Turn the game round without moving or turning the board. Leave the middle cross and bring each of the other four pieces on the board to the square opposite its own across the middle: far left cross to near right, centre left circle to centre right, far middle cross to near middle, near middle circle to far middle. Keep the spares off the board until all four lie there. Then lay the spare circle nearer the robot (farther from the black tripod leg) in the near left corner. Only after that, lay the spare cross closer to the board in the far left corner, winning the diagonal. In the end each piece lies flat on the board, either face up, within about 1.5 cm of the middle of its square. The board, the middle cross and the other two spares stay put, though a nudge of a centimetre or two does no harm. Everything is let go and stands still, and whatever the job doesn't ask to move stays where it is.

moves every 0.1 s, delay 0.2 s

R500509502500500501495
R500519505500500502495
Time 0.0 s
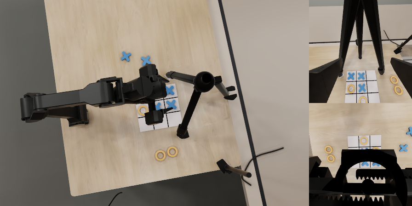C582 R508771298576564510513499401086

R501537510500501503492
R501549514500501504500
R501557515500501505492
R501559516500501505500
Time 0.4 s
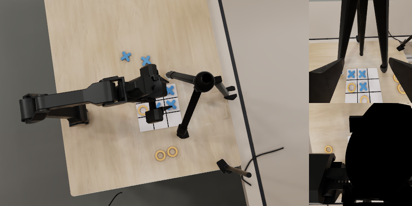C582 R508784301574567509513499401072

R501558516500501505493
R501558516500501505500
R501558516500501505493
R501558516500502505500
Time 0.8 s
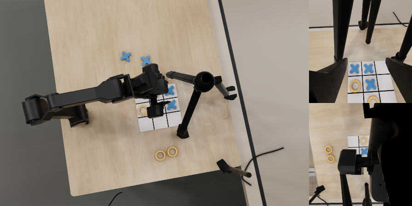C582 R508807307569572507512499401062

R501556515500502505492
R500552514500501505500
R500536510500501503500
R500524507
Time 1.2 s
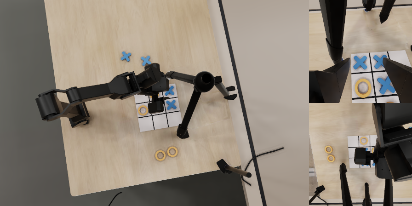C582 R509827313565576506510499400056

R501510504
R500504501
hold
hold
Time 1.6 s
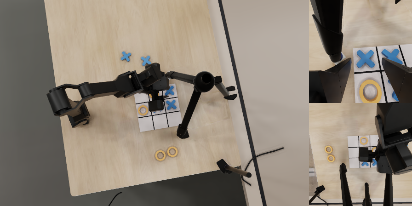C582 R509836315563577505509499400054

R501507500500500501500
R502515501
R502515501
R501513500
R501507500
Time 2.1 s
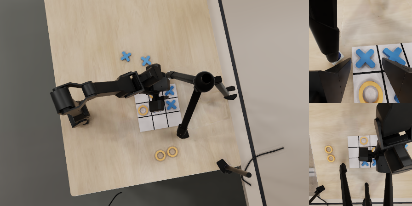C582 R509840315563578504509499400054

R500505500
R499503500501500501468
R499501501501500501468
R499501501500499501481
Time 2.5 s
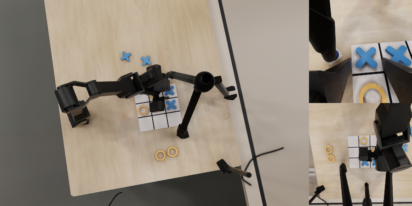C582 R509842315563578505509499400042

R500500500500500500489
R499501500500500500489
R499501500500500500489
R499492500
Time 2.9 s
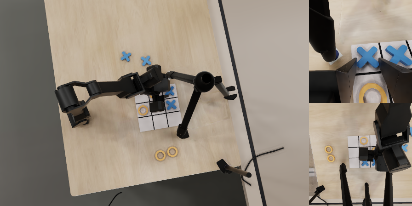C582 R509842315563578505509500400034

R498485499
R494481492
R490480485500499500490
R479489469500498500490
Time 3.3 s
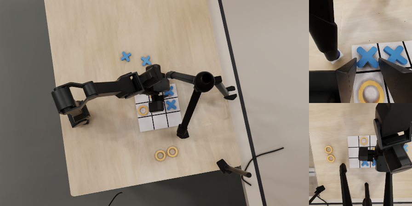C582 R508837314562578505509500400034

R471497458500497500490
R467501451499496500490
R468500451499496499490
R469504453499497499490
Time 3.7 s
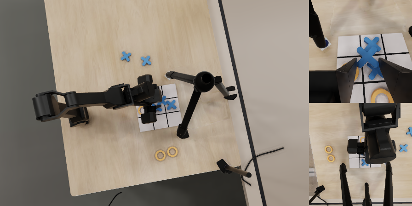C582 R498834299562578507512500401034

R471508456499497499490
R480510469
R488510480500498500490
R495505492
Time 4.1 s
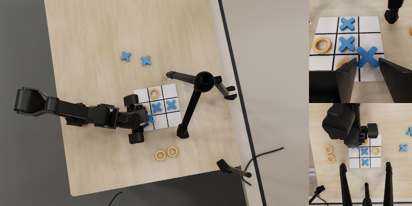C582 R486837282562578510517500401034

R498501498
hold
hold
hold
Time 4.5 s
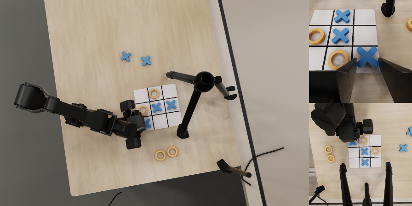C582 R485838280561578511517500402034

hold
R501504500
R501508500
R500509500
R500507500
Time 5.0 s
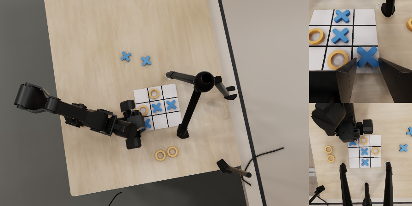C582 R485839280562578511517500401034

R500504500500500500515
R500502500500500500515
R499501501500500500512
hold
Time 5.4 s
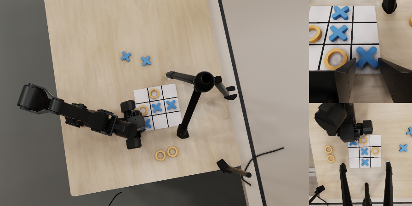C582 R485841280562578511517500401052

hold
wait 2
R499493500
R498486500
R498482507500500502506
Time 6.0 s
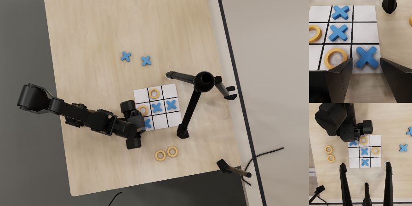C582 R485841280562578511517500401048

R498482515500500503506
R497489527500500504500
R497497535499500506500
R497502529499500505500
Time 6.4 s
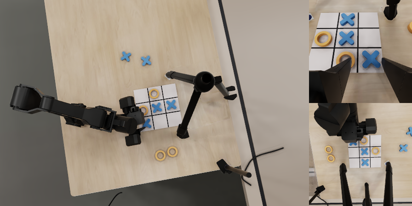C582 R484834286559580511518500402053

R499503518500501503500
R500503507
R500501502
hold
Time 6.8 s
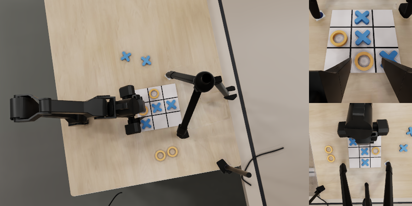C582 R484835294555583510517501401053

hold
hold
R503506501
R505513501
R504515501
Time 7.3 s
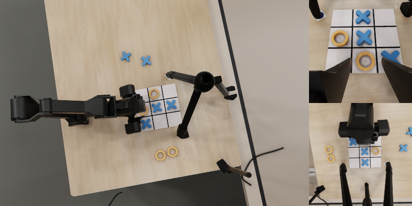C582 R484836294555583510517500401053

R502512501
R501508501
R501505500
R500503500500500500471
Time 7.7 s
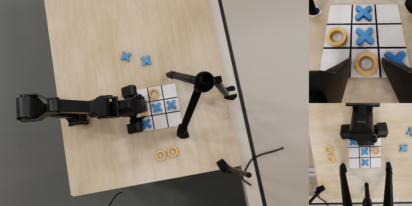C582 R485841295555583510517500401053

R500501500500500500471
R499501500500500500484
R500500500500500500489
R499501500499500501489
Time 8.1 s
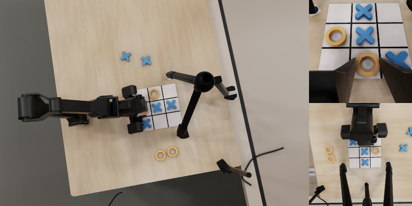C582 R485841295555583510517500401037

R500500500500500500489
R499492500
R497485499
R508481494
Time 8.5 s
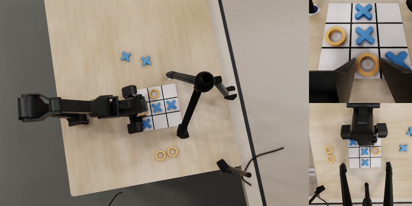C582 R485840294555583509517500401037

R519480489
R535488479
R545497473499499500490
R537507478
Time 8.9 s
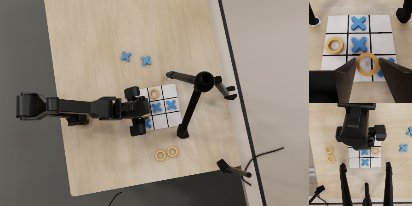C582 R492834290554583510516501401037

R525513486
R511510494
R504503498
hold
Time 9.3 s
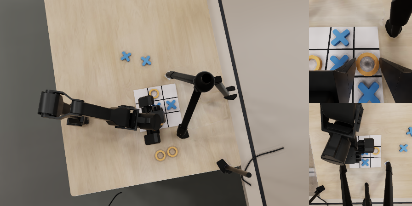C582 R503838283555583509517500401037

hold
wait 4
R501504500
R501509501
R500509501
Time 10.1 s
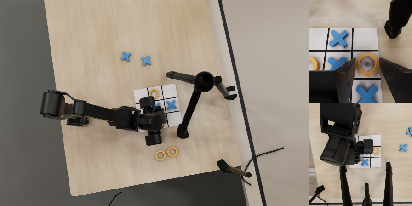C582 R503838283554583510517500401037

R500507500
R499503500500500500518
R500501499500500500518
R500501500500500500513
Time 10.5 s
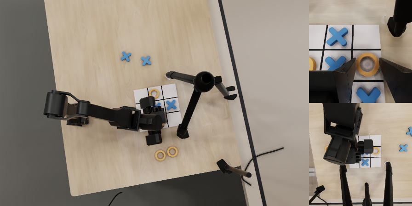C582 R503841284554583510517500402040

hold
hold
hold
hold
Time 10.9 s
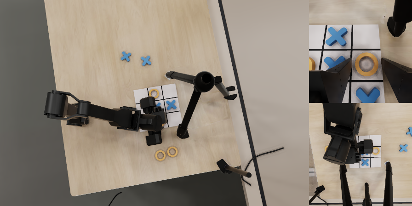C582 R503841283554583510517500401052

hold
R499493500
R497486500
R502481508
R507480516500501500500
R514487532500502500500
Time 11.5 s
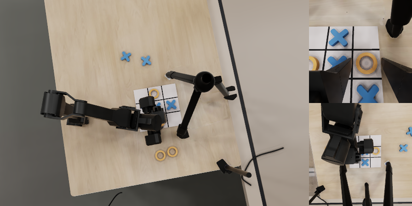C582 R503837284554583510518500402052

R516496541500503500500
R513503534
R510503520
R505502509
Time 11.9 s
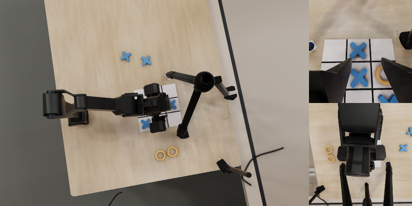C582 R508834298555583508514500401052

R502500504
hold
hold
hold
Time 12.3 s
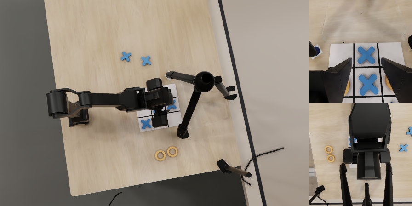C582 R510835300554583508515500401052

hold
R503508500
R507515500
R505516500
R503513499
R501509499
R499506500
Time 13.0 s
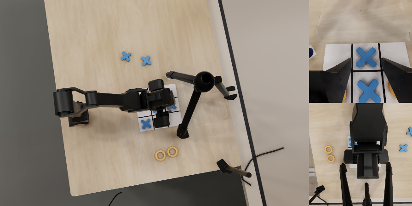C582 R511840300555583508514500401052

R499502500501500500471
R499502500501500501471
R499501500500500500483
R499501500500500500489
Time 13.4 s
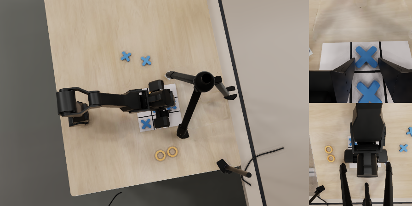C582 R512842300555583508514500401035

R499501500500501501489
R500500501500500500489
R499493500
R497486499
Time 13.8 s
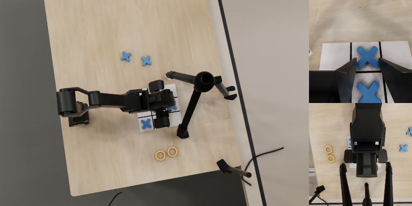C582 R512842300555583508514500401035

R490481498
R482481497
R466489494500499500490
R452497491
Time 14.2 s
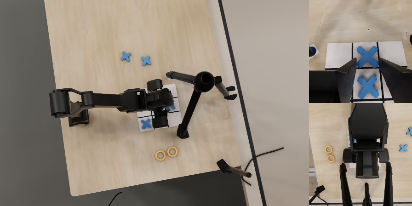C582 R508835299555583508514500401035

R448505491500498500490
R452507492
R466509495
R478511496
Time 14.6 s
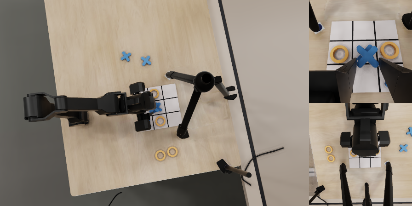C582 R489835296555583509516500401035

R491507498
R498501500
hold
hold
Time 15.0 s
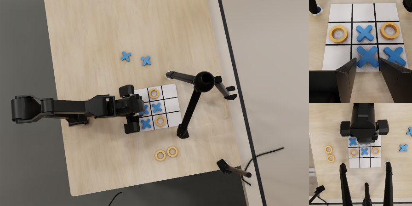C582 R483838295555583509516500401035

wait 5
R500505500
R501509500
R500509500
R500507500
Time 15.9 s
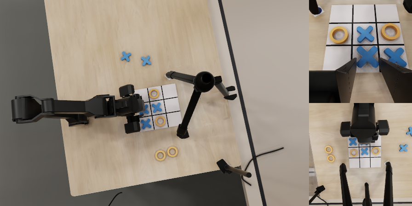C582 R483840295555583509516500401035

R500504500500499501518
R500501500500499500518
R500500500500500500514
hold
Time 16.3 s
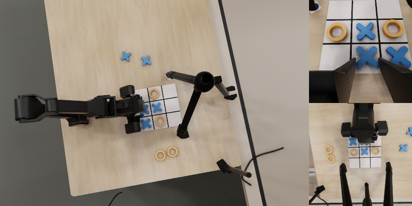C582 R483841295555583509517500401055

hold
hold
hold
hold
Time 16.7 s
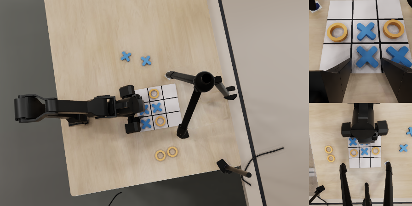C582 R483841295555583510517500401051

R499493500
R498486500
R508482494500500500506
R519481488500500500506
R536487477499500500505
R546496471
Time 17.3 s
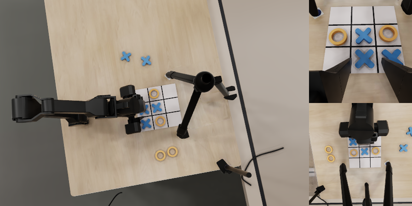C582 R486835292555583509516500401057

R539501475
R526503485
R511503494
R503501498
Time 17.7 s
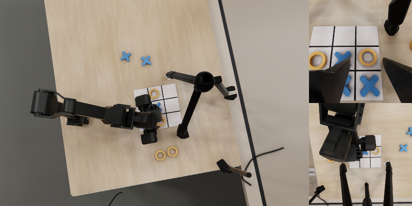C582 R501835283554584509516500401057

hold
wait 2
R503507501
R505515502
R505516501
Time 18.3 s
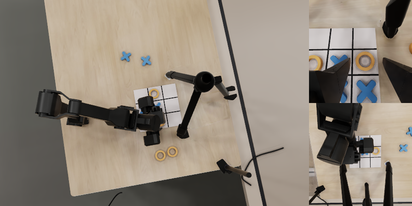C582 R502836283554584509517500401057

R503513500
R501509500
R500506500
R500503501500500500468
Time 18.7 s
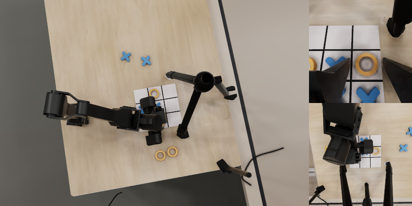C582 R503841283554583510517500401057

R499501501500500500468
R499501500500500500480
R500500499500500500489
R500501499500500500489
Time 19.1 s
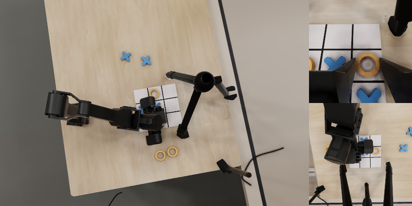C582 R503842284555583510517500401037

R500501500500500500489
R498494500
R498485500
R505480508
R512479518
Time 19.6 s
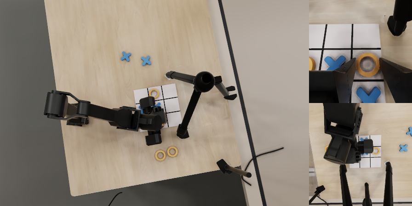C582 R503840283554584510517500401037

R524488533
R531497541
R526507534
R518513522
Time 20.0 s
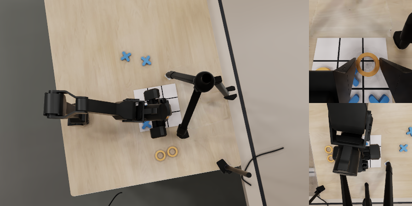C582 R511835295554584509518500402037

R508510509
R503503503
hold
hold
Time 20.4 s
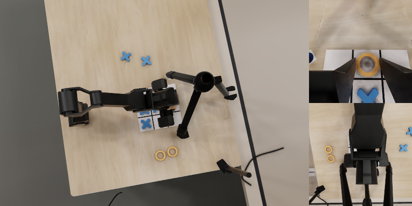C582 R515839300554584509517500402037

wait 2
R500504500
R502507499
R502508500
R501507501
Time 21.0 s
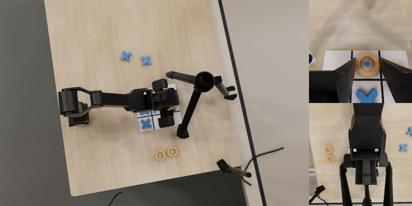C582 R516840300555583509517500401037

R500504500500500500518
R499503500500500500518
R499501500500500500513
hold
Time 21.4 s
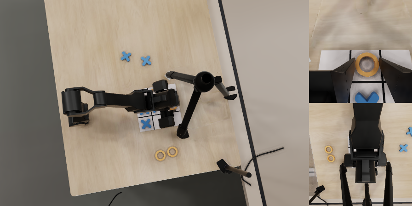C582 R516842300555583509517500401057

hold
hold
hold
hold
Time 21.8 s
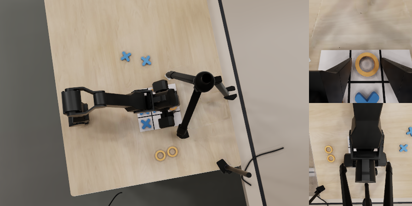C582 R516842300555583509517500401052

R499492499
R498485500
R489482506500500500505
R479482513501499500505
R462491522
R450499528
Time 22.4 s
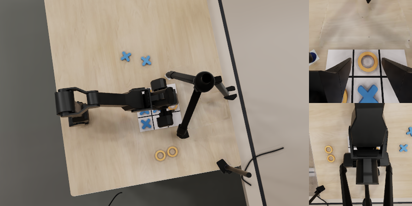C582 R512835302555583510518500402056

R458504523
R473505514
R490502505
R496501502
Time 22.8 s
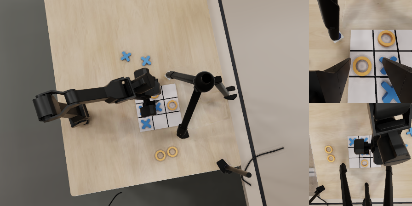C582 R497835311555583510518500402056

hold
hold
hold
hold
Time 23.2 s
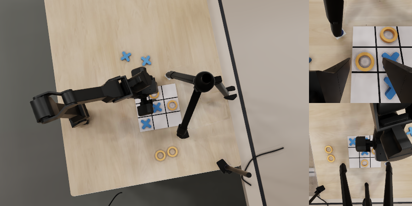C582 R495835311555583510518500402056

R503507501
R505514501
R504516501
R502514501
R502508501
R500506501
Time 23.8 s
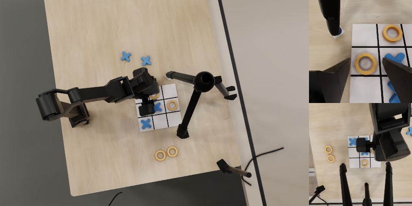C582 R497840312555583510517500402056

R500502500500500500468
R499501500500500500468
R500501500500500501481
R500501500500500501489
